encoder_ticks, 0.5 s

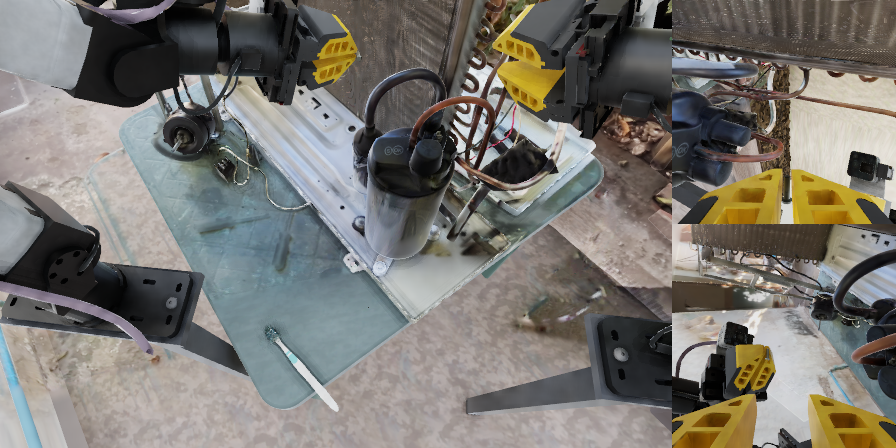R joints 30 54 18 13 -23 74, 232 -96 450, 53 77 -36, -12 -36 -93, 26. L joints -30 78 25 26 29 -82, 270 65 417, 44 -80 -40, 28 -30 91, 3. Camera -89 7 722, 44 12 -89, 13 -99 -7
2390,2667,2256,2192,1786,2894,26,1709,2935,2327,2349,2375,1114,3

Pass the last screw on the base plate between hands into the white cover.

2566,2713,2246,2342,1939,3149,26,1546,2857,2261,2464,2199,913,1
